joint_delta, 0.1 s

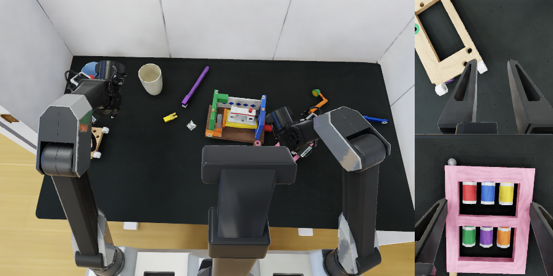R joints 25 121 -58 6 -35 68, 361 -251 17, 34 -37 -86, -73 -68 0, 83. L joints -4 110 -81 32 31 -49, 411 390 150, 29 49 -82, 79 -61 -9, 33. Camera -30 40 968, 39 1 -92, 1 -100 -1

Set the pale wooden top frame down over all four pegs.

R500500500500500500459 L538554509470525375501
